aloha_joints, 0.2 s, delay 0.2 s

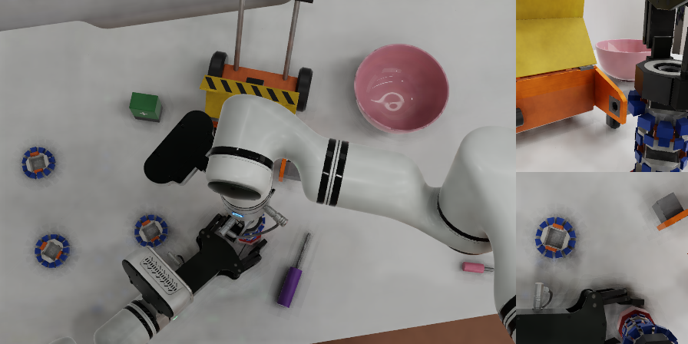R joints 79 112 -130 -61 64 87 27, 310 -1 120, 0 0 -100, 69 -72 0, 42. L joints -9 -119 136 36 12 41 -24, 306 8 16, 53 -75 -39, -81 -58 1, 58. Camera 152 9 975, 25 -4 -97, -15 -99 0
[-0.151, -2.072, 2.382, 0.629, 0.204, 0.715, -0.416, 0.99, 1.373, 1.963, -2.269, -1.061, 1.118, 1.511, 0.470, 0.71]

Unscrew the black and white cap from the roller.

[-0.156, -2.074, 2.381, 0.622, 0.203, 0.717, -0.417, 0.27, 1.382, 1.969, -2.270, -1.054, 1.116, 1.513, 0.474, 0.00]
